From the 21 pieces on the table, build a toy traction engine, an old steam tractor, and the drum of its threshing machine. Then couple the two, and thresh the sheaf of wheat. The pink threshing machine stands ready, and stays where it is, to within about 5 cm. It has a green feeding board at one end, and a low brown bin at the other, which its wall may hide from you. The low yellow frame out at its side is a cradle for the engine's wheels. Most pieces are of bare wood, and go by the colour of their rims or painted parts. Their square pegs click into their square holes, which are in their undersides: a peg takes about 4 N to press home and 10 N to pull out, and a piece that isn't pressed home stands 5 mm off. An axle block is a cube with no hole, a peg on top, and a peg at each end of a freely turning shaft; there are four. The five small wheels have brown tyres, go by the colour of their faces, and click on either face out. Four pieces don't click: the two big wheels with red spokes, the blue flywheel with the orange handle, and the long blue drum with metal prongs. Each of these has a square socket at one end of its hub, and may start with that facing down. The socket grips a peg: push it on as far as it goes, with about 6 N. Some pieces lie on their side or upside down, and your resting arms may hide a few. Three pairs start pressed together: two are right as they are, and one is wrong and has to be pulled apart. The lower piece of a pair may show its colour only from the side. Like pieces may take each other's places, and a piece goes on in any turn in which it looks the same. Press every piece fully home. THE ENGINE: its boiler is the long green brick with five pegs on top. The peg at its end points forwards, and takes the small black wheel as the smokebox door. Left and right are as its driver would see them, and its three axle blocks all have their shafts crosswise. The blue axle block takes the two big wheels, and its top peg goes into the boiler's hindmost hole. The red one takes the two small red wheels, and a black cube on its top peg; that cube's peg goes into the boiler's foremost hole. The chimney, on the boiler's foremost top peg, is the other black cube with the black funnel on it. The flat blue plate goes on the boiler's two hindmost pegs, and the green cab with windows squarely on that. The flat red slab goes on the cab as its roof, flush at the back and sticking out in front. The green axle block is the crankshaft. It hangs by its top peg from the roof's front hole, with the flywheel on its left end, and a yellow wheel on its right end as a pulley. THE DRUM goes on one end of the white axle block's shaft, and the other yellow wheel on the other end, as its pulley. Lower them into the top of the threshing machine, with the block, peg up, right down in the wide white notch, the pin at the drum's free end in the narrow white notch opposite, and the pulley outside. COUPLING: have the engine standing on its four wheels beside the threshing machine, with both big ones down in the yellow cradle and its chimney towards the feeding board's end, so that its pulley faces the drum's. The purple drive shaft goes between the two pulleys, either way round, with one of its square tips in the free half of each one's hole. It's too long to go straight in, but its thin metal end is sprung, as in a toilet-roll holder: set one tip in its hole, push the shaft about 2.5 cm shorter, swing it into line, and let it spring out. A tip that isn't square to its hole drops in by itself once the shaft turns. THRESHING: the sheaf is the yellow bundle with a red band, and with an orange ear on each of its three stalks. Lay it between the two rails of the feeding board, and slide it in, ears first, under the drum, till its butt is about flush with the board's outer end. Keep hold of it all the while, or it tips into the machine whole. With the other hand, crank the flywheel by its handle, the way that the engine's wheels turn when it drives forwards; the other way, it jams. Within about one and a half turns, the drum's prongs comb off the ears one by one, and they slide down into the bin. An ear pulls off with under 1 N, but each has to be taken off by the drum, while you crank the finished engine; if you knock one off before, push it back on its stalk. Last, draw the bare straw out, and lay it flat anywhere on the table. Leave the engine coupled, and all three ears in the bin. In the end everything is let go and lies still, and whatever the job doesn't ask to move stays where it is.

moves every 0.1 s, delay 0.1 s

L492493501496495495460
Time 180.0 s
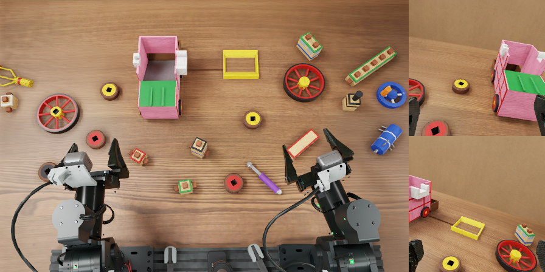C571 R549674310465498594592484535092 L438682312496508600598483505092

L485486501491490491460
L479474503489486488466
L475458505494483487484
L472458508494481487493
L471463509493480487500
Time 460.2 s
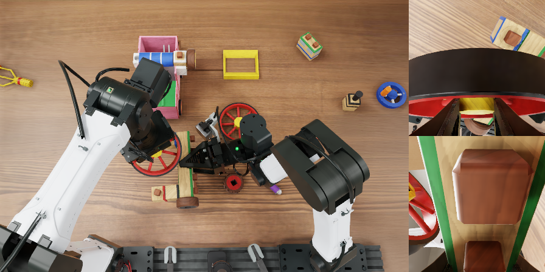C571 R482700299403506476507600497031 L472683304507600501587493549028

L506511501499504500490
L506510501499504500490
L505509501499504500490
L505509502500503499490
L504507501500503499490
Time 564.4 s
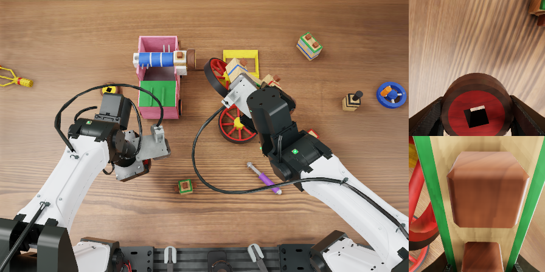C571 R527679340494553585563436544031 L456712303521598505530498404051

R485518488507495482490 L467492479504505496490
R485518486507495481490 L469493475505505496490
R485519485507495481490 L471494473505505496490
R482520480509495480490 L483495484505506497490
R480521476511495479490 L493496493504507497490
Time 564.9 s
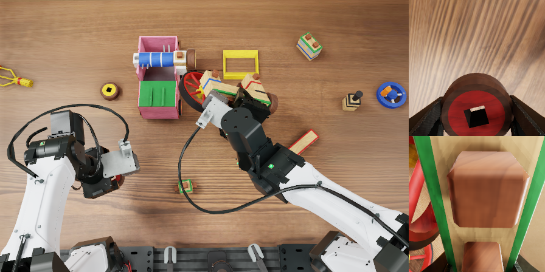C571 R515681337490542590546422542031 L442710294524597506530499405051

R489521479507497482490 L500497497503505498490
R494523476507498481490 L501497497502503498490
R493521473510498481490 L501497497
R493520473509498483490 L501497497
R497525469509498481490 L501497498
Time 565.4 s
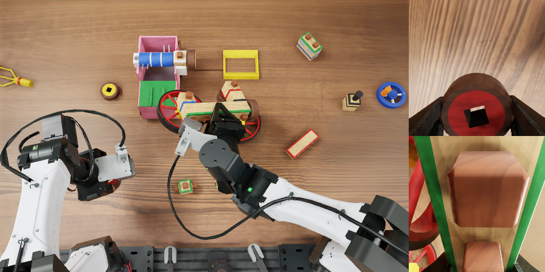C571 R503684329484531594530411534031 L441710293525596507525500403051

R502525466510500481490 L501498499
R502526464510499481490
R509525467508501482490
R516522472507502483490
R519519477506503486490
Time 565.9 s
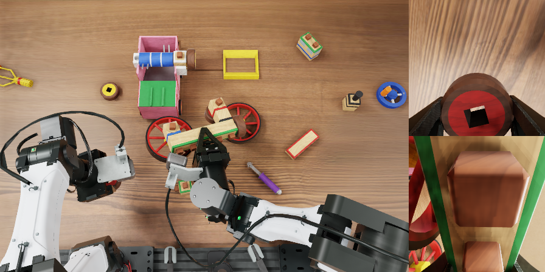C571 R496689317479520596515404523031 L441709293526596508525501403051

R519517480505503487490
R518516483503503488490
R517514485503503490490
R516512487503503492490
R516513487502503492490
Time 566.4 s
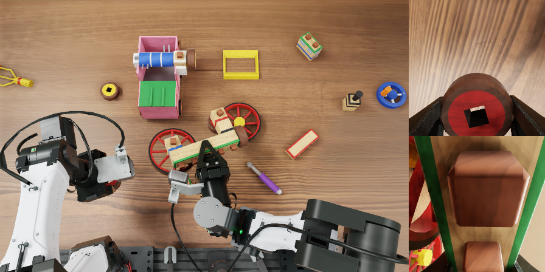C571 R497692312480516597508402518031 L441709292527596508525501403051

R516514487502502491490
R515513487502502492490
R515512490502503493490
R516511493501503493490
R516510495501503494490
